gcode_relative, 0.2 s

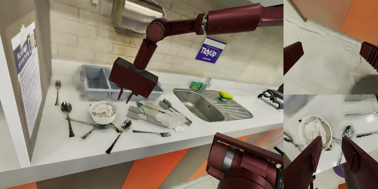R 511 -398 161, 21 -8 -97, -82 -56 -13, 30. L 485 390 -437, 53 -1 -85, -3 -100 0, 92. Base. Head -49 40. Camera 206 -34 491, 46 -73 -51, -70 -65 30

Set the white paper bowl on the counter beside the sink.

T1 G91 G1 X1.2 Y13.9 Z-16.6 A4.3 B1.3 C-6.1 S28.4
